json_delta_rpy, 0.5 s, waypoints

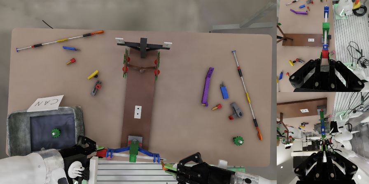R 240 -85 297, 9 86 -51, -100 10 -1, 8. L 265 142 219, -7 -50 -87, -99 12 1, 26. Camera 455 -8 852, 2 2 -100, -1 -100 -2

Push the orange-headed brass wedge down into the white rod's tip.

{"right": {"position": {"x": 1.0, "y": 0.2, "z": -10.4}, "rotation": {"roll": 0.0, "pitch": 0.0, "yaw": -0.4}, "grip": 0.00}, "left": {"grip": 0.01}}
